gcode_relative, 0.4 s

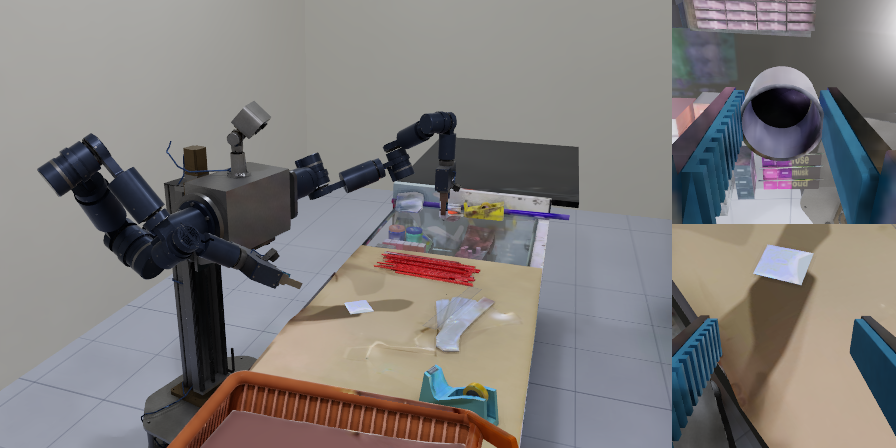R 435 -231 136, 35 76 -55, 91 -42 1, 54. L 513 546 114, 4 -5 -100, 23 -97 5, 29. Base. Head 24 43. Camera 1294 -1353 799, -51 79 -34, 84 54 0

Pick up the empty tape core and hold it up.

T1 G91 G1 X0.0 Y0.0 Z0.0 A0.0 B0.0 C0.0 S54.5
T2 G91 G1 X30.0 Y-178.1 Z31.9 A-0.8 B-0.8 C-15.1 S12.2
